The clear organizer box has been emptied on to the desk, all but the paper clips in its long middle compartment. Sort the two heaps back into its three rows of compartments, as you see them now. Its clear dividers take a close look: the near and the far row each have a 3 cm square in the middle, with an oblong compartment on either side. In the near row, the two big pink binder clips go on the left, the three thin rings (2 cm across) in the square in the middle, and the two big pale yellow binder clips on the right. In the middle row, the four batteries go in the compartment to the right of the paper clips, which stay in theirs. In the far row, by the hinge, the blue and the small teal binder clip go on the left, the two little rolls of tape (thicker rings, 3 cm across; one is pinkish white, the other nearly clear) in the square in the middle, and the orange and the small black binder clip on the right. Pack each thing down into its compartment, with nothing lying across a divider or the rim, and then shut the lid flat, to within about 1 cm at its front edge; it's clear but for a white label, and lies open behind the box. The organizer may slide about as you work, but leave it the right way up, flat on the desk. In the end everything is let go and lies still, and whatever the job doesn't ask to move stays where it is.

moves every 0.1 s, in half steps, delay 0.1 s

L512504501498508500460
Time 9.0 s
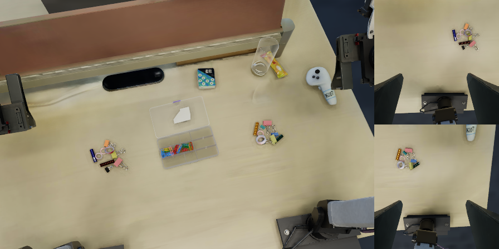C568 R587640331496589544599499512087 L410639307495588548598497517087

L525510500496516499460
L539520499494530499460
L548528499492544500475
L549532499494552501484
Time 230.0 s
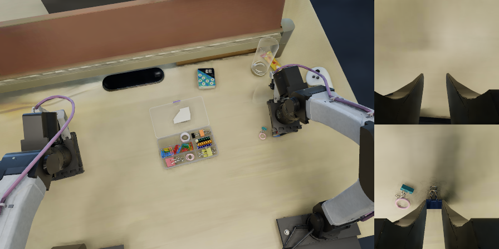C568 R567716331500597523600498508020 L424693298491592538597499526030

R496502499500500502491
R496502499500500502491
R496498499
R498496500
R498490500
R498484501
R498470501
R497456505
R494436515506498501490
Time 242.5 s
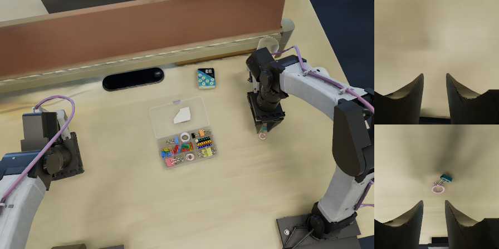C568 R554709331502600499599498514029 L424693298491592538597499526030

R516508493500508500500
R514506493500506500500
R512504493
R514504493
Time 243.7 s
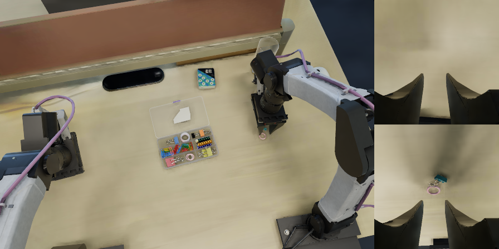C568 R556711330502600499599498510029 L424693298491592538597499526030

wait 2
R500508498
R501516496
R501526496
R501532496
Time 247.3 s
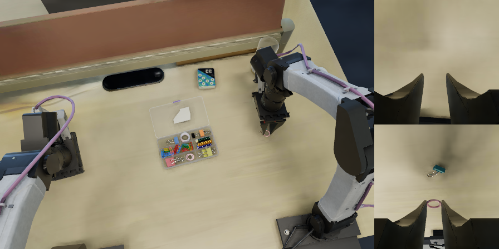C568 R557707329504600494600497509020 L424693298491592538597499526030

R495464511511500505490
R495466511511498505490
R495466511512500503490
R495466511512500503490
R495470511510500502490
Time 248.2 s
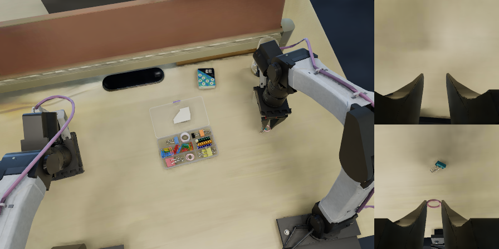C568 R556702331502600499600499509020 L424693298491592538597499526030

R489500493500504500490
R480498491502508500490
R457496484504516501490
R436494477506520501490
R423496470504524499490
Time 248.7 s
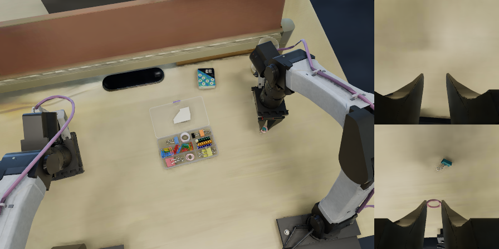C568 R552702330501600500600499504020 L424693298491592538597499526030

R419500469504526499490
R428502475505526497490
R429502479507526497490
R424504482509526496490
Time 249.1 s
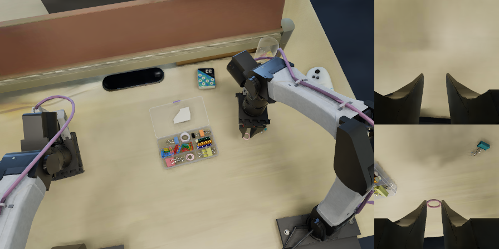C568 R539701324501600501600499495020 L424693298491592538597499526030

R428506483507524496490
R426512483505526495490
R426520483504528493490
R431528478502526490490
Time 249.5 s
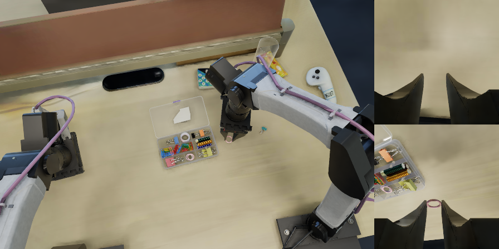C568 R526698321499600506599502485020 L424693298491592538597499526030

R429532477502526490490
R429532477504526491490
R433534480504524491490
R443538480504524491490
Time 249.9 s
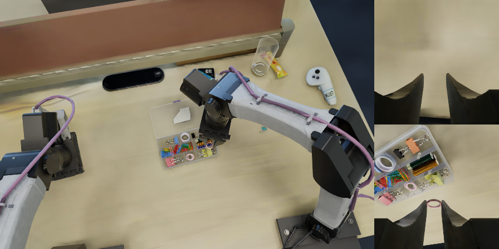C568 R513700317501600508597501475020 L424693298491592538597499526030

R454542485504522491490
R462542489502520490490
R469540493502516490490
R477536495502514490490
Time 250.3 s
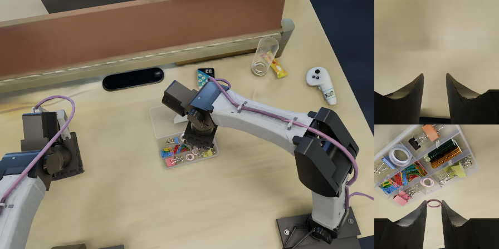C568 R504702314502600509594501466020 L424693298491592538597499526030

R489538495502510490490
R495540497502508490490
R500544498502506490490
R500546498502504490490
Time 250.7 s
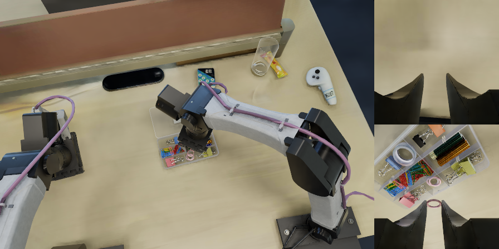C568 R502704313503599510592501460020 L424693298491592538597499526030

R503550497502504490490
R506552493501504488490
R510550492499502487490
R514548491499500487490
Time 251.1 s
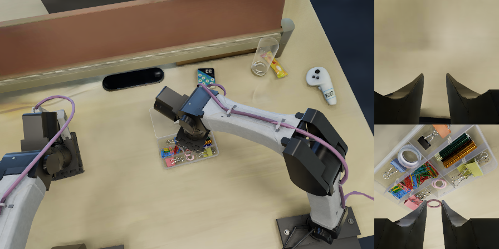C568 R500705314503599511591502458020 L424693298491592538597499526030

R514542493499498487490
R516542492499498487490
R514540491499498487490
R514540491499498487490
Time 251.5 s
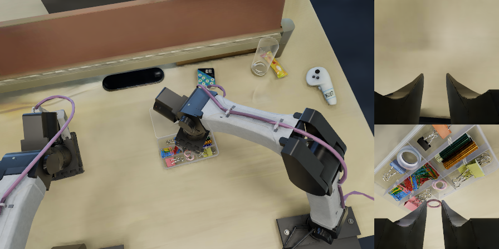C568 R500707314503599511590502457020 L424693298491592538597499526030

R512534493498498489490
R509520496499500494490
R504508501
hold
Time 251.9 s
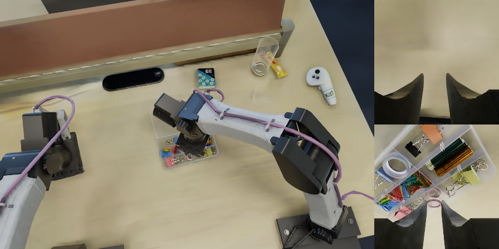C568 R502711313508599510591497458020 L424693298491592538597499526030

hold
hold
hold
R500500500500500500514
R500500500500500500510
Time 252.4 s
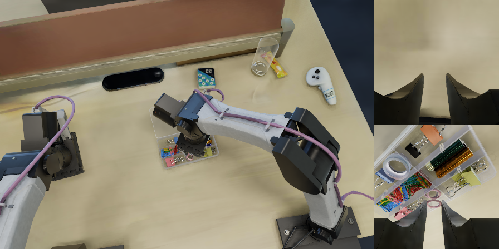C568 R502711313508599511591497458021 L424693298491592538597499526030

R500500500500500500506
hold
hold
hold
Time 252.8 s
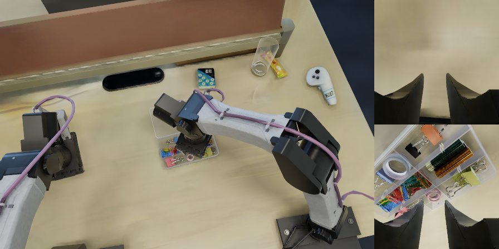C568 R502711313508599511591497458029 L424693298491592538597499526030

hold
R500496500
R500494500
R498488500
R498482500
R501472502
R504462507
R526454520501500506500
R547444536500500508500
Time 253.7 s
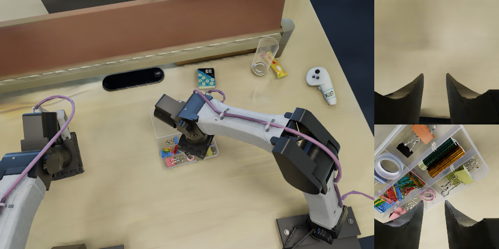C568 R503711312511599509590494458029 L424693298491592538597499526030

R542446532502498509500
R554450533500498510500
R563460529498496508500
R577462532498496508500
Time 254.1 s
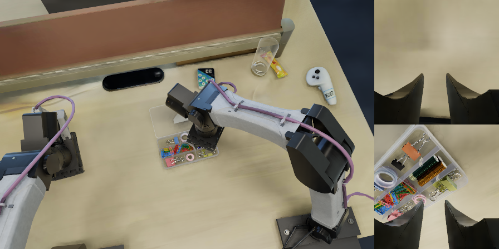C568 R511707316511599508590494456029 L424693298491592538597499526030

R579462539500494508500
R575462538500494510500
R576466536500492510500
R576470536500492510500
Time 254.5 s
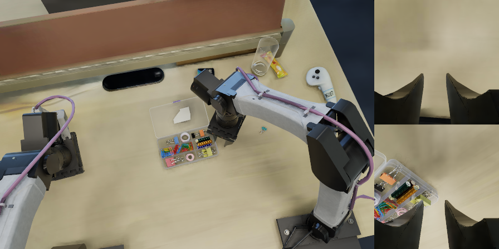C568 R525706322511599506589493455029 L424693298491592538597499526030

R578472535500492510500
R576474536502492511500
R576478536502492511500
R578480537502490511500
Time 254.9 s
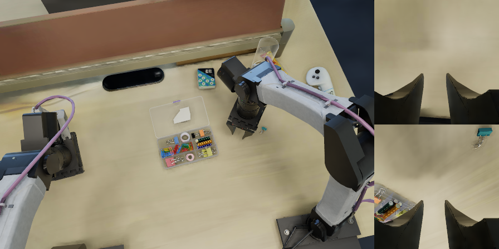C568 R538706328510599504589493454029 L424693298491592538597499526030

R578480535502490511500
R571484531502490511500
R559486528502490509500
R548488524502490509500
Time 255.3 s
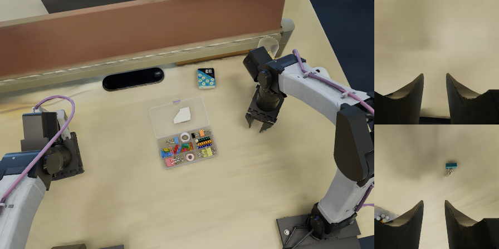C568 R551707333508600502589493454029 L424693298491592538597499526030

R539490519502492509500
R531492516502492509500
R520500509503494507500
R513504505501494506500
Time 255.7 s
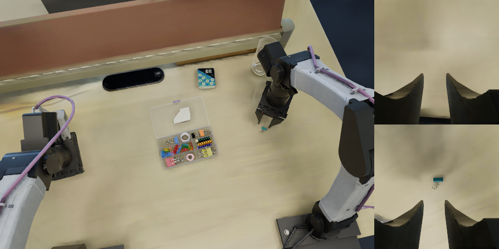C568 R557707336507600502590495456029 L424693298491592538597499526030

R510506502501496506500
R509508504501498506500
R510512502499498506500
R508512502497498505500
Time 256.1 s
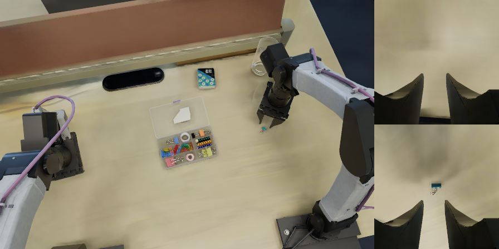C568 R558709337506600504590496457029 L424693298491592538597499526030

R508510502497498505500
R506506501
R504500501
R504498501
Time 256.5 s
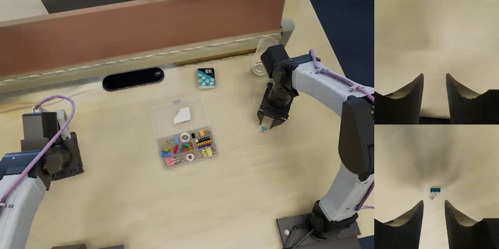C568 R559711337506600503590496457029 L424693298491592538597499526030

R504498499
R504498501
hold
hold
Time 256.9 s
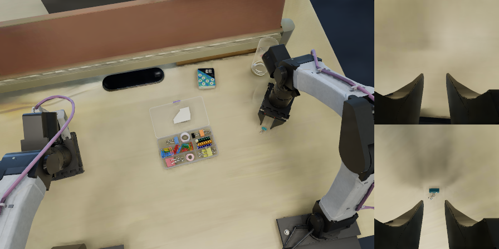C568 R559711337504600502590497457029 L424693298491592538597499526030

hold
hold
hold
R502506500
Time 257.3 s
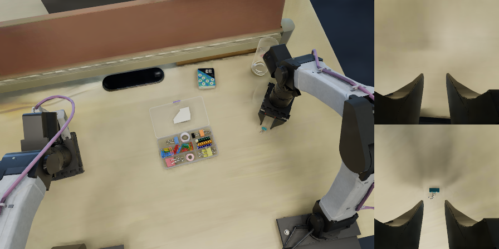C568 R559711337503600502591498458029 L424693298491592538597499526030

R502512499
R503524497500502500500
R503530495
R503530495496504499500
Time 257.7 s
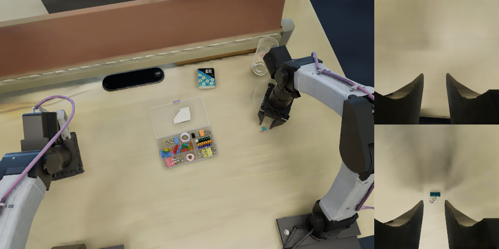C568 R559713337503600504591499458029 L424693298491592538597499526030

R502530492497504497500
R501520496
R500510498
R500506500
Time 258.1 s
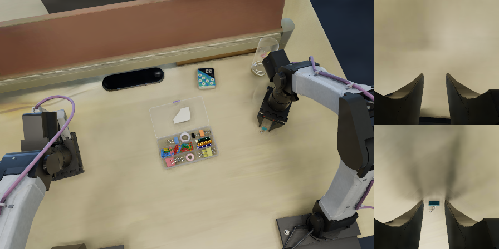C568 R559716337503600503591499458029 L424693298491592538597499526030

R500504500
hold
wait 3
R500504500498502500479
R500504500498502500479
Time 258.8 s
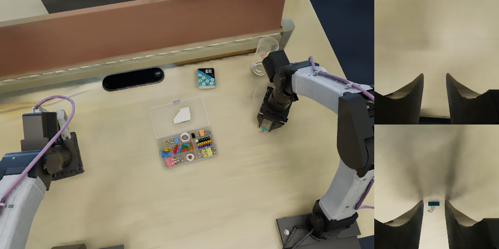C568 R560717337503600503590499457024 L424693298491592538597499526030

R498502501500502500490
R498502501500502500495
R498502501500502500495
R498502501500502500495
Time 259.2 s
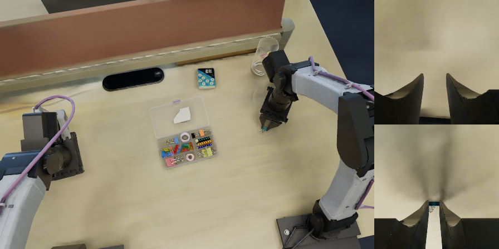C568 R560717337503600503590498457014 L424693298491592538597499526030

R498500501
R498496501
R498490501
R498484501
R497470503
R497458505
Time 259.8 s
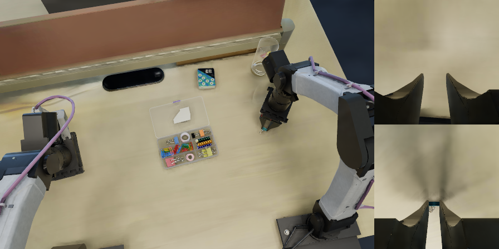C568 R560716336504600502590497456014 L424693298491592538597499526030

R495438513
R494420515508498502490
R493416519512498503490
R493420521514498503490
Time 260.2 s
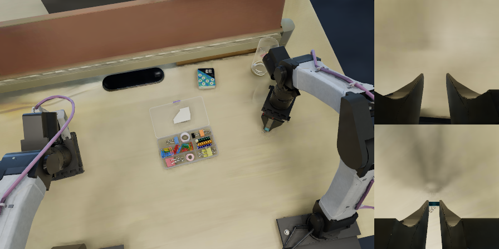C568 R560711335505600497590494456014 L424693298491592538597499526030

R493438519514498503490
R494456515514498503490
R495464511512498503490
R496466509512498503490
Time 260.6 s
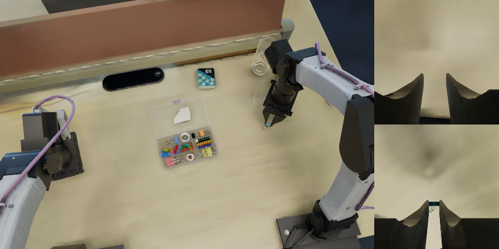C568 R560707336505600498590495456014 L424693298491592538597499526030

R496466509512498503490
R496466509510498502490
R498472510510498502490
R498484508
R500494502
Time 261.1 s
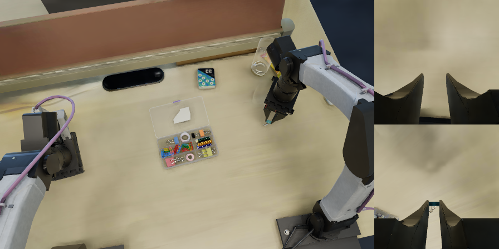C568 R559703337503600502590498456014 L424693298491592538597499526030

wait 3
R488498499500492500490
R474496496499484498490
R454496495501468496490
R438500492499454496490
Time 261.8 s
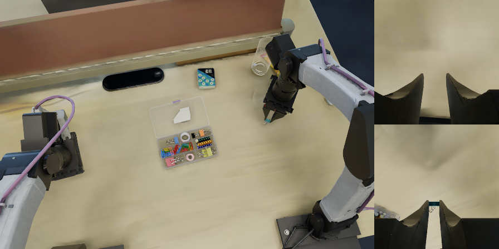C568 R557701337503600504591499459014 L424693298491592538597499526030

R435506487497448493490
R437514487496446493490
R442522484494446490490
R442524484494446490490
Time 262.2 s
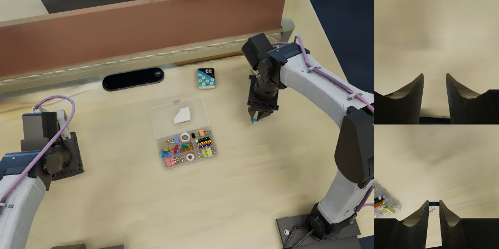C568 R546698336503600508599499484014 L424693298491592538597499526030

R442522484495446488490
R440522484496444489490
R440524484496444489490
R442524484496444489490
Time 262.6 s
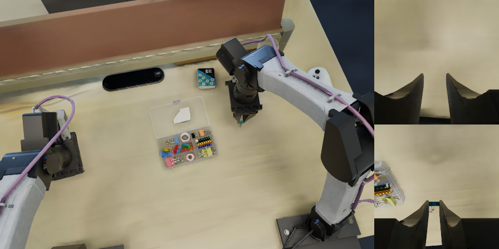C568 R535698334503599510599496511014 L424693298491592538597499526030

R442526484496444489490
R442526484496444489490
R443526482498444489490
R443528482498444489490
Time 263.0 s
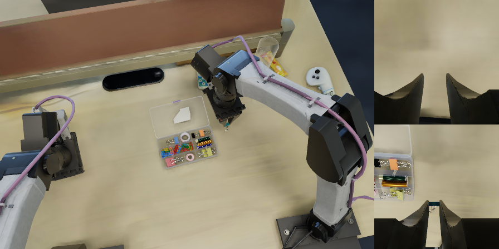C568 R524698332502599513592493538014 L424693298491592538597499526030

R443528482498444489490
R442530484498444489490
R443530482499444487490
R443530482501444488490
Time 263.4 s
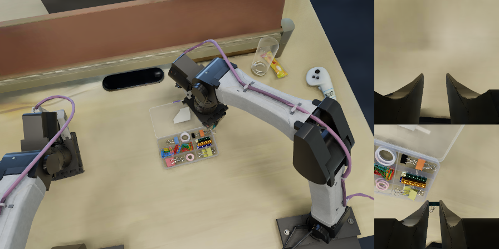C568 R514698329500599516578490562014 L424693298491592538597499526030

R443532482500442490490
R443534482500442490490
R442534484500442490490
R440536484500442490490
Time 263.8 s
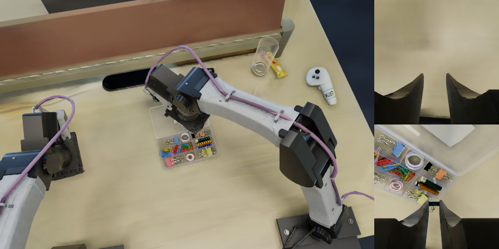C568 R503698327497598519557486581014 L424693298491592538597499526030

R441536482502442492490
R443538482502442492490
R441540482502442492490
R436542483502442492490
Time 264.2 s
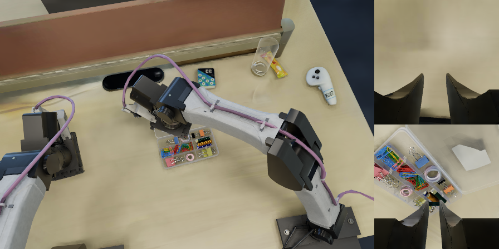C568 R494698324492598520533483593014 L424693298491592538597499526030

R437546481502442492490
R437546481501442494490
R456544486499458494490
R462546485497462495490
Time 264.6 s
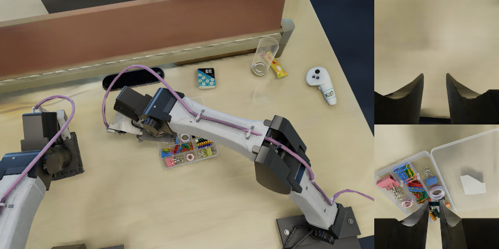C568 R485700322488597521507479598014 L424693298491592538597499526030

R464548485497464495490
R463550483497464495490
R468548480495470495490
R475552482495476497490
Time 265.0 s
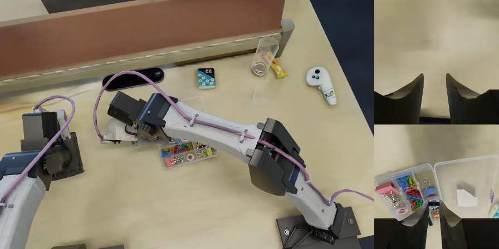C568 R480701322485596522492477597014 L424693298491592538597499526030

R481554485495480497490
R489558485493482494490
R497566479492484492490
R499572477490484489490
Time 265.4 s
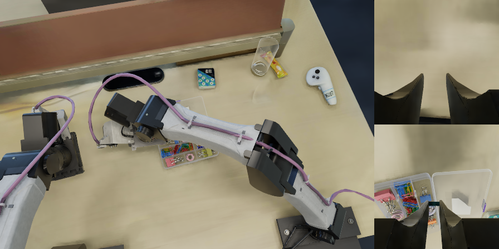C568 R477702323480595523485474595014 L424693298491592538597499526030

R502572474490486489490
R504566476490488489490
R505562477490490489490
R505558477490492489490
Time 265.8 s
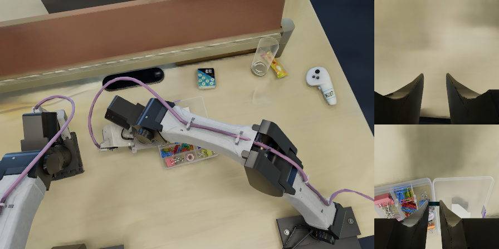C568 R476704322479595522481474595014 L424693298491592538597499526030

R505558477490494489490
R505556479490494489490
R505558479490494489490
R507550481490496491490
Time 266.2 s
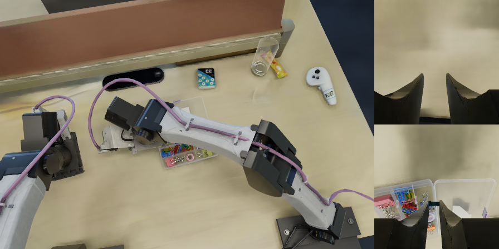C568 R476706322480596521479475595014 L424693298491592538597499526030

R505530487493498494490
R499508496
hold
R498496501
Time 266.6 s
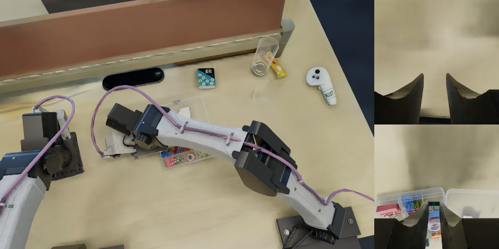C568 R477712320484597517477480595014 L424693298491592538597499526030

R498496501
R498496501
R498496501
R498496501
R498496501
R498496501
R498496501
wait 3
